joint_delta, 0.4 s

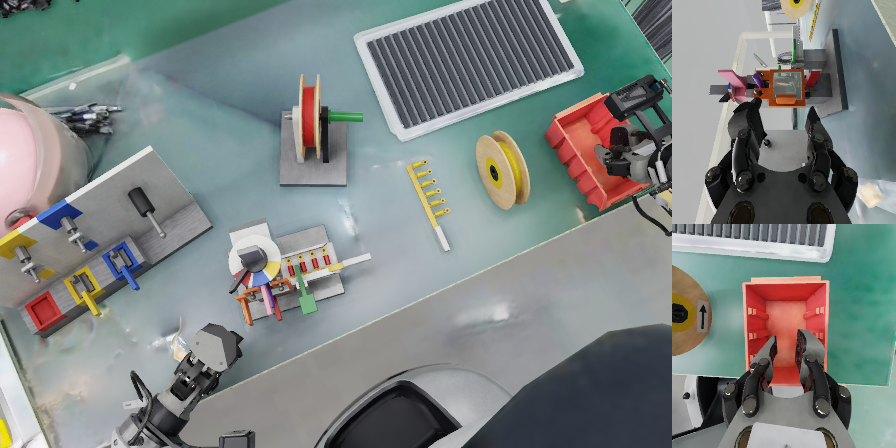R joints -137 -62 137 -116 -40 -10 45, 228 -540 65, 60 -12 -79, -19 -98 0, 25. L joints 81 -61 -67 -78 150 23 63, 349 87 101, 23 -97 0, 0 0 -100, 56. Camera 224 2 891, 20 -16 -97, -62 -78 0

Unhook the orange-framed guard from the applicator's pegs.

R501499500499499499501501 L487474520498528494471499
